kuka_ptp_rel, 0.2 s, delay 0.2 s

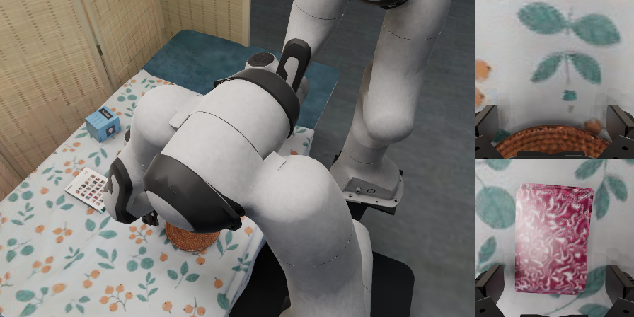R joints 13 3 -12 -168 4 171 -13, 325 -249 22, 0 0 -100, -57 -82 0, 79. L joints 8 22 -23 -137 22 156 -78, 471 102 23, 0 1 -100, -1 -100 -1, 85. Camera 69 491 926, 25 -56 -79, -92 -40 0

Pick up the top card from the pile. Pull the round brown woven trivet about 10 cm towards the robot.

R: PTP_REL {A1 0.04, A2 -0.04, A3 -0.07, A4 0.02, A5 -0.03, A6 -0.04, A7 -0.01}
R: GRIP(79.0)
L: PTP_REL {A1 0.04, A2 -0.09, A3 -0.06, A4 -0.06, A5 0.01, A6 -0.02, A7 -0.03}
